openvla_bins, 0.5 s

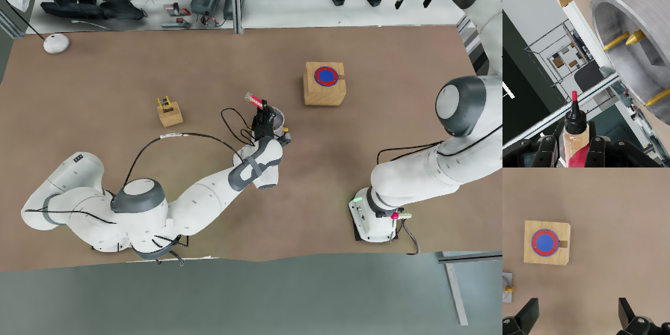R 512 -517 903, 1 31 95, 100 -6 2, 87. L 43 -252 1135, -4 -91 41, -55 36 75, 29. Camera 1160, 1 -36 -93

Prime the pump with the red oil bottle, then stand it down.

128 128 128 128 128 128 254 127 134 123 126 194 98 1
